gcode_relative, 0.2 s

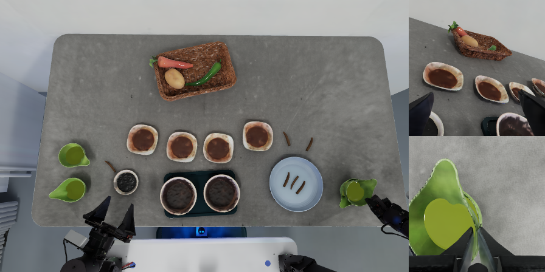R 210 -579 63, 40 7 -91, -65 -69 -33, 5. L 225 238 162, 93 -33 -18, -24 -88 41, 88. Camera 303 -6 853, 18 -1 -98, -1 -100 1

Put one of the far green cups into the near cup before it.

T1 G91 G1 X0.3 Y0.1 Z-0.8 A0.0 B0.0 C0.0 S0.0
